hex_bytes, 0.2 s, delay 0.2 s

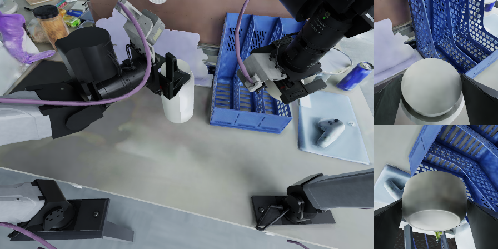R 240 304 333, -6 97 22, -41 -23 88, 83. L -22 295 366, 71 6 70, 70 0 -71, 75. Camera 555, 2 83 56, 100 -2 0

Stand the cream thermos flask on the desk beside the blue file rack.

8008008008008008008407C493782774681C8119E2
